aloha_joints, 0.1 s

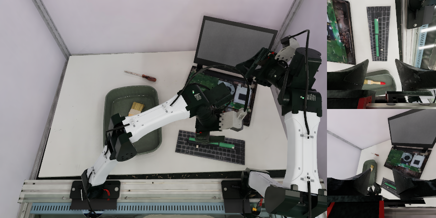R joints -10 63 77 -36 -30 25, 322 -263 373, 88 35 -31, 13 -82 -56, 71. L joints -66 128 132 -73 14 32, 178 -142 179, -6 -43 -90, -99 17 -2, 85. Camera -181 -3 958, 51 3 -86, 0 -100 -3
[-1.147, 2.233, 2.303, -1.269, 0.238, 0.553, 0.99, -0.183, 1.107, 1.352, -0.624, -0.529, 0.432, 0.83]

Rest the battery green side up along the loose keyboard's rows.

done
